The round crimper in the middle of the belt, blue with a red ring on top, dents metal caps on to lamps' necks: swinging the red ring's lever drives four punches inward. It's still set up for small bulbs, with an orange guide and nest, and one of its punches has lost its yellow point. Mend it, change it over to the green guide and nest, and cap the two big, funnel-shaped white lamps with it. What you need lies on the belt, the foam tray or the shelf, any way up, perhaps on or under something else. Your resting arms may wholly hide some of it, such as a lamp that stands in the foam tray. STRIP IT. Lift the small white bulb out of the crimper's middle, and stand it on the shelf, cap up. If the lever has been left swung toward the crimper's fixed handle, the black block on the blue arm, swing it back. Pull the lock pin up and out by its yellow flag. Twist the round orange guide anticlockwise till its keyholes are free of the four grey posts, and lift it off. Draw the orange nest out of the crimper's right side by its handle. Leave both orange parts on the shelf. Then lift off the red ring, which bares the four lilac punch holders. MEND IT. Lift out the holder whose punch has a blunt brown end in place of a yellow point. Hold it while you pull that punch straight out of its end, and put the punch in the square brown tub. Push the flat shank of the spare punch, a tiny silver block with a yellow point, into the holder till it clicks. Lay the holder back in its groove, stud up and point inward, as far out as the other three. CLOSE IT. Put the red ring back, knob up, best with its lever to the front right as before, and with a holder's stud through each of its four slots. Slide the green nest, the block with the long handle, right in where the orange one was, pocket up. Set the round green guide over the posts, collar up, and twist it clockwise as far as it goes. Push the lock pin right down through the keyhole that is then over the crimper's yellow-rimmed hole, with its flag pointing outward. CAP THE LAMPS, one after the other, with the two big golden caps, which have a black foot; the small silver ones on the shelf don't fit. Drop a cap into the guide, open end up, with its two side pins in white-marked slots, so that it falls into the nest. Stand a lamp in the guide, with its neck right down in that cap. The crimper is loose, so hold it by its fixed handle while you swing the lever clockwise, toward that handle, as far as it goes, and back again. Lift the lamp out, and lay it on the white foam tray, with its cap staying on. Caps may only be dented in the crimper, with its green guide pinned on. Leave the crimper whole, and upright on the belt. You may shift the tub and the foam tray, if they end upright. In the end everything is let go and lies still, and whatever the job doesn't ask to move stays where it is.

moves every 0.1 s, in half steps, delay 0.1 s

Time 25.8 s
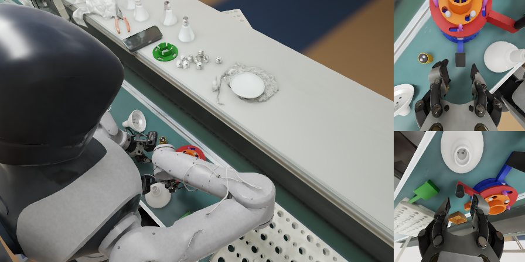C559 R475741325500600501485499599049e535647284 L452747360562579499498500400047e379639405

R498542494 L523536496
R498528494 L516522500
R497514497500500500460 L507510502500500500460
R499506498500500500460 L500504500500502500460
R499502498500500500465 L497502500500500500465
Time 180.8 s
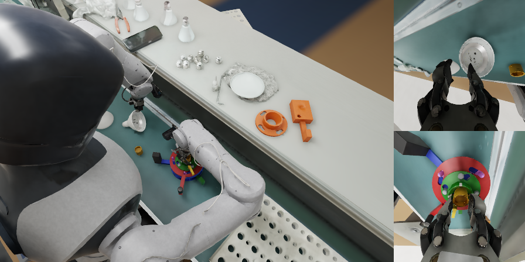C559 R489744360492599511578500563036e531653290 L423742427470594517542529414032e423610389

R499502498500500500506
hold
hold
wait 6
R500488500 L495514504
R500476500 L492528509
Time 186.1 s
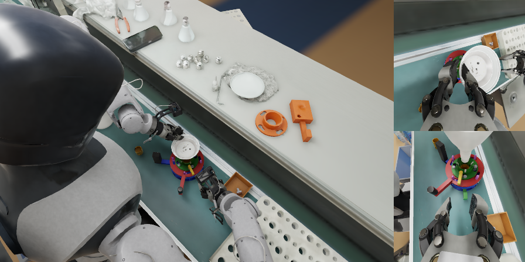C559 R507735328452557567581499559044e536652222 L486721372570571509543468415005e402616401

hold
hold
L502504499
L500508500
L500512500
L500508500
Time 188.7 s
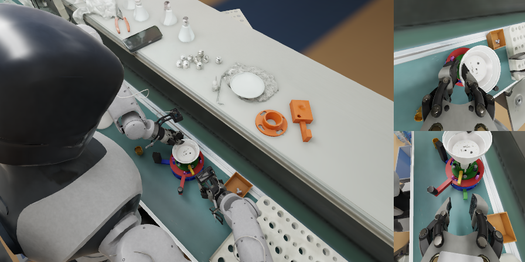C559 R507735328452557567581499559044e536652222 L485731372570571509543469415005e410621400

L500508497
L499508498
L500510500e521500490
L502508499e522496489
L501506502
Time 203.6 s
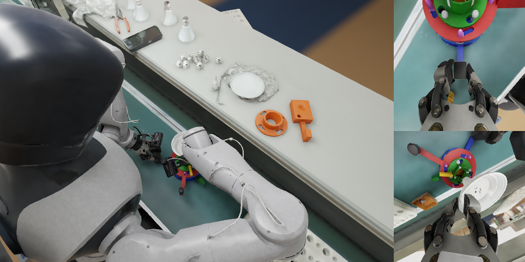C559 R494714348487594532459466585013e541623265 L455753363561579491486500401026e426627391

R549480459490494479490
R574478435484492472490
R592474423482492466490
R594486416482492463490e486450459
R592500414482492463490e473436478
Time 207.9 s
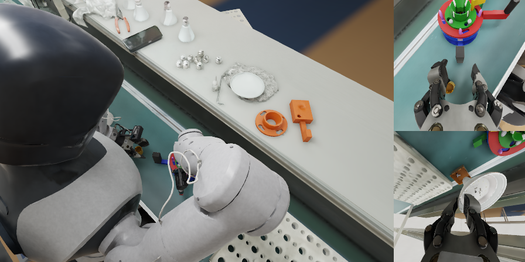C559 R515706326528596508482497598013e516586273 L443744365578562490487500401051e411632400

R402538580530522530490e532550544
R413556561523520528490e538566549
R416562550520518527490
R434552537517514520490
R448542528511510517490
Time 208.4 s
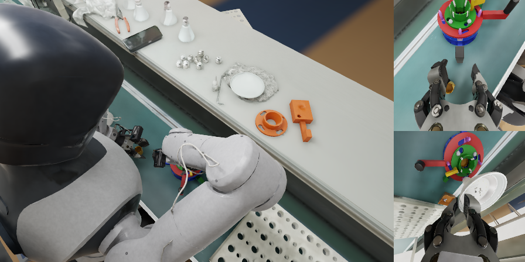C559 R493716344508595529505470595013e521597283 L443744364578562490487500401051e411632400

R466528518506508510490
R478518511505504506490e512530514 Le488496505
R488508505e511518504 Le488496505
R496502501
hold
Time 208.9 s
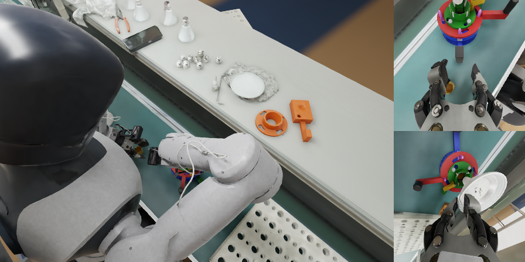C559 R487721348504594534511466593013e523604288 L443744364578562490487500401051e410632401

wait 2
R500504500
R502508499498502501490
R503510497
R503512497
R500512497
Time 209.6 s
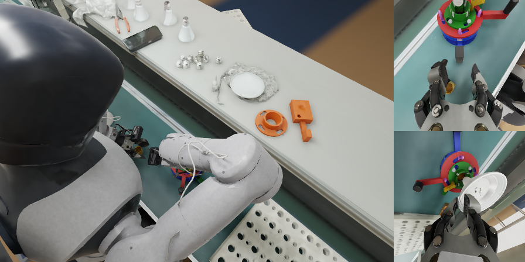C559 R487722348503594534512466593013e524605289 L443744364578562490487500401051e410632401

R500512497
R500508497
R502508499
R500510500
R500514500
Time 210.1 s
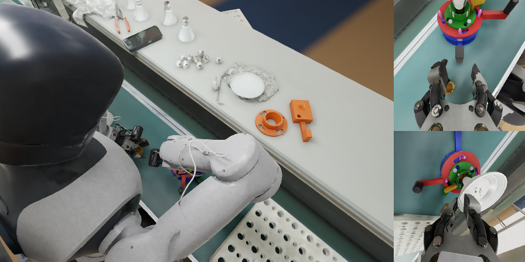C559 R487725347503594534512466593013e524607290 L443744364578562490487500401051e410632401

R499510498
R499508498
R500510500
R500512500
R500510500
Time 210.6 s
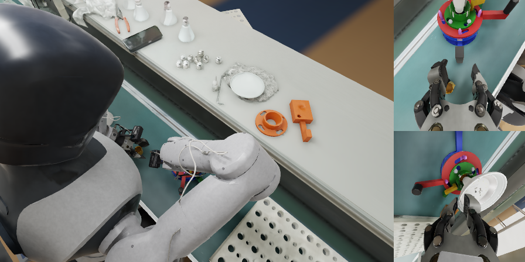C559 R487727347503594534512466593013e524609291 L443744364578562490487500401051e410632401

R500510500
R500510500
R500512500
R500508500
R499510498
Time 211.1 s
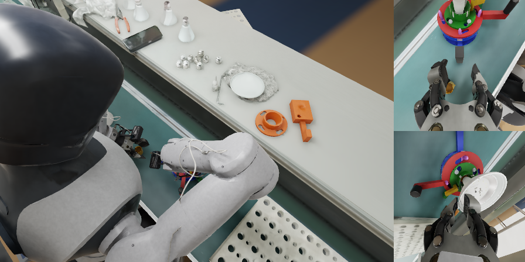C559 R487729347503594534512466593013e524610292 L443744364578562490487500401051e410632401

R500510500
R500512500
R500508500
R499510498
R500512500
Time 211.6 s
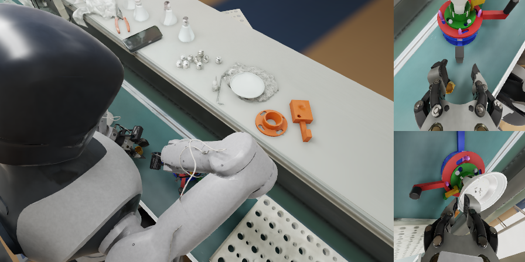C559 R487732347503594534512466593013e524612293 L443744364578562490487500401051e410632401

R500512500
R500512500e505516503
R500512500e507518502
R499512498
R500512500
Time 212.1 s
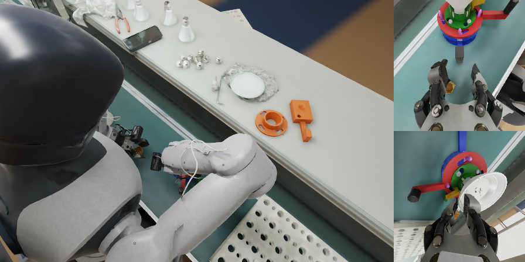C559 R487734347503594534512466593013e525615294 L443744364578562490487500401051e410632401

R500512500
R500500500
R500500500
hold
hold
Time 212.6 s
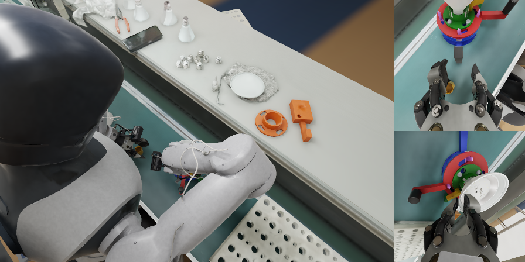C559 R487735348503594534512466593013e525615294 L443744364578562490487500401051e410632401

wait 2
R500498500
R499496498496500501490
R500494500493500501490
R501492502
R500496503
R500496503
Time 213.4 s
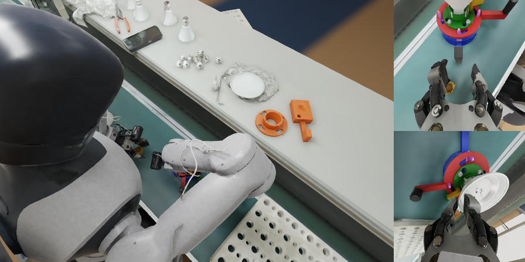C559 R487735348503595531513469594013e525615294 L443744364578562490487500401051e410632401

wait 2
R501500502497500500490
hold
R501502502
R500502497
R500504497
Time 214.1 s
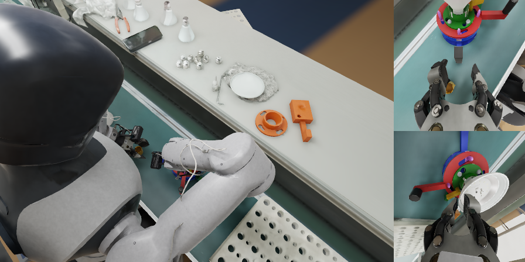C559 R487734348503595530513470595013e524615295 L443744364578562490487500401051e410632401

R503504497
R499504498
R496502498
R497502497
R502502496
R500504497
R500504497
R500506500
R500506500
R500508497
R500512497
R500500500
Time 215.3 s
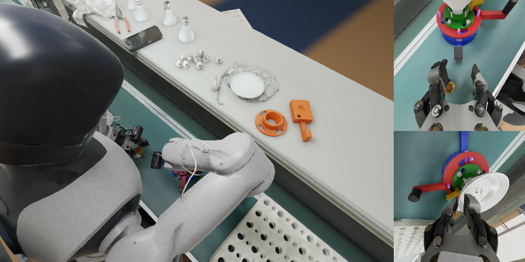C559 R487735348503595530512470594013e524615295 L443744364578562490487500401051e410632401

R500500500
hold
hold
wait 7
R500498500494498500490
R499496498491498502490
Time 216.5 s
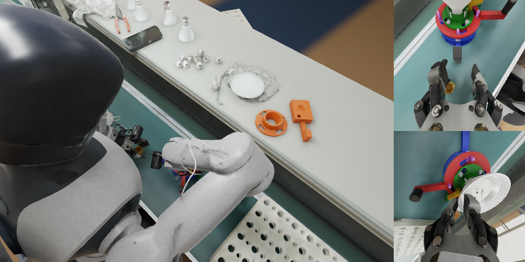C559 R487735348503596529512471595012e524615295 L443744364578562490487500401051e410632401

R500496500493500501490
R500496500496500501490
R500496500496500501490
R503498500499500498490
R503500503502500496490
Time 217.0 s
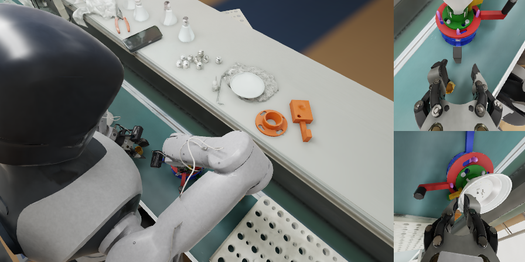C559 R487735348502597523512477597012e523615296 L443744364578562490487500401051e410632401

R501502502503500495490
R502502499505500493490
R499502496503500500490
R500502497502500506490
R500502497502500509490
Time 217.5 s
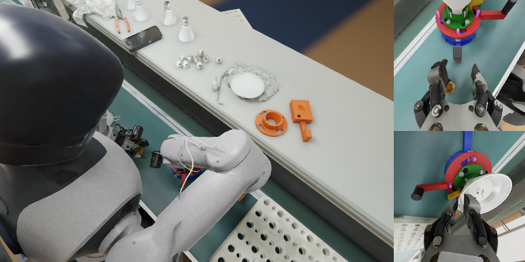C559 R487735349504596526512474596012e523615297 L443744364578562490487500401051e410632401

R500502497499500508490
R497500497
R502498499496500498490
R502500499
R503500500499500496490
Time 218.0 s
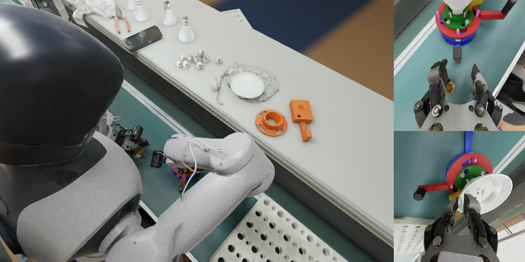C559 R487735348500597524513476596012e524615295 L443744364578562490487500401051e410632401

R503502500502500496490
R503502500
R500502497
hold
hold
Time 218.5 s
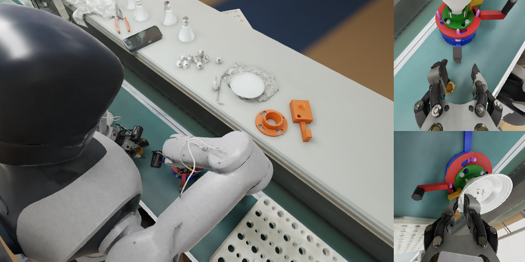C559 R487735348502597525512475596012e523615296 L443744364578562490487500401051e410632401

hold
hold
R502500499502500499521
R502500499502500499521
R500500500500500500516
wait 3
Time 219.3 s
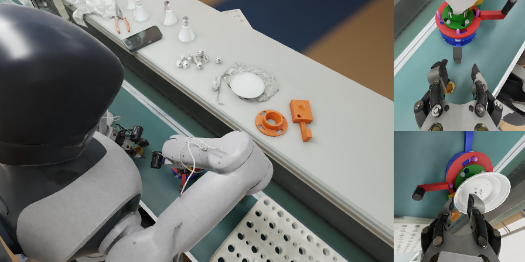C559 R487735348502597526512474596032e524615296 L443744364578562490487500401051e410632401

hold
R500486497
R499470493
R499464493
R500466494
R502476499498500501469
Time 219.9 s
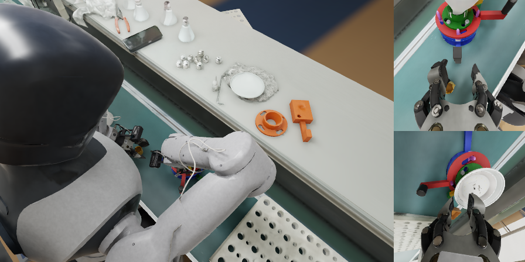C559 R487730347502597525512474596032e524612294 L443744364578562490487500401051e410632401

R503486503497500500469
R504492517492500499482
R506494529484500500500
R509494550477500501500e480520535
R506498560471500503500e470532549
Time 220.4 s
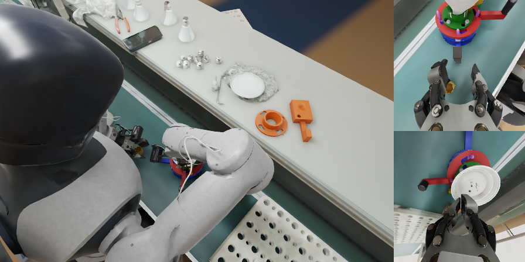C559 R488728350502599515512485598000e522611295 L443744364578562490487500401051e410632401

R503506553481502503500
R503514537490500501500
R501524517493500501500
R500532513
R500530506
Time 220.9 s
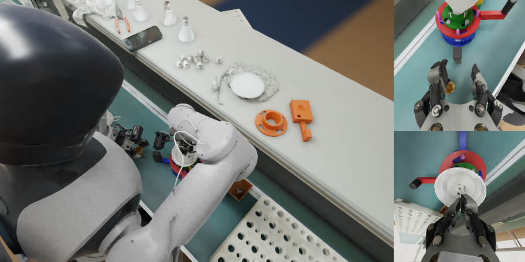C559 R489731359500600502513498599000e517617304 L443744364578562490487500401051e410632401

R500524503
R501512502
R500506500
hold
hold
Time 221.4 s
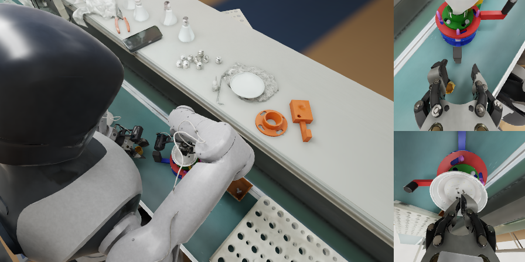C559 R489734360500600501513499599000e516620305 L443744364578562490487500401051e410632401

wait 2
R499504498
R497508497
R497508497
R496508495
R495510497
R496508495
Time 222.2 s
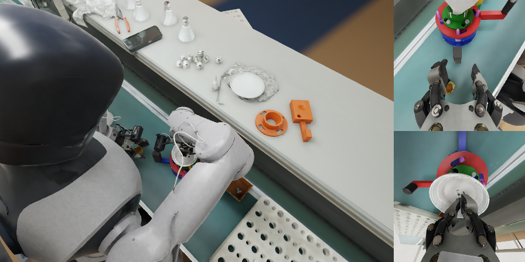C559 R489736360500600502513498599000e516621305 L443744364578562490487500401051e410632401

R497506497
R499506498
R499508498
R500508500
R500506500
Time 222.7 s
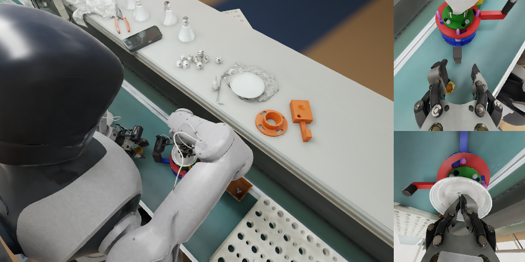C559 R488738359500600501513499599000e516622306 L443744364578562490487500401051e410632401

R500506500
R500506500
R500500500
hold
R500498500
R500496500
R500496497
R500496497
hold
